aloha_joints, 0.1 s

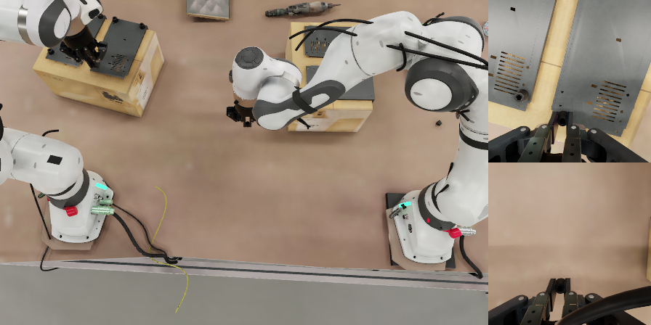R joints 40 35 24 -111 -20 140 75, 263 27 42, -3 -2 -100, 4 -100 2, 16. L joints -12 -24 7 -158 3 133 -9, 361 495 200, -2 -1 -100, 4 -100 1, 16. Camera -278 22 1205, 33 1 -94, 5 -100 1
[-0.207, -0.420, 0.114, -2.763, 0.061, 2.325, -0.166, 0.18, 0.703, 0.605, 0.422, -1.937, -0.341, 2.449, 1.317, 0.18]

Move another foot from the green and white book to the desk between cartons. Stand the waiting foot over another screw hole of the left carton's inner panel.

[-0.202, -0.372, 0.128, -2.750, 0.074, 2.371, -0.133, 0.00, 0.745, 0.659, 0.385, -1.905, -0.380, 2.491, 1.369, 0.01]
